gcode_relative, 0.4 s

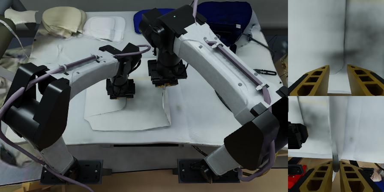R 257 -80 186, -1 -1 -100, 7 -100 1, 8. L 275 68 39, -4 2 -100, 4 -100 -2, 30. Camera -3 -15 699, 39 0 -92, -1 -100 0

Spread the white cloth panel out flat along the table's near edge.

T1 G91 G1 X0.0 Y0.0 Z0.0 A0.0 B0.0 C0.0 S0.0
T2 G91 G1 X-1.3 Y-2.6 Z-11.8 A-0.1 B0.2 C0.1 S29.5
